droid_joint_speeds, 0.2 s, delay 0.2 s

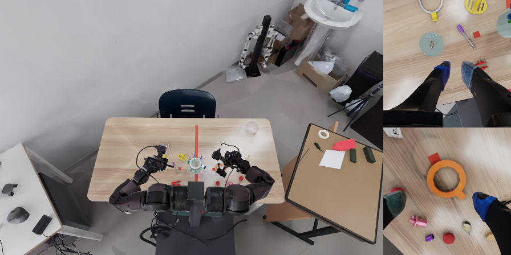R joints 40 47 -68 82 47 25 -42, 285 -155 72, 12 24 -96, 88 -47 -1, 84. L joints -9 -59 19 120 -54 19 67, 261 194 185, 41 -12 -91, -27 -96 1, 14. Camera -195 22 1337, 51 1 -86, 2 -100 0

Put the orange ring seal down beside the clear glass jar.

[0.10, -0.11, -0.03, -0.13, 0.06, 0.01, -0.23, 0.06, 0.00, 0.00, 0.00, 0.00, 0.00, 0.00, 0.00, 0.85]
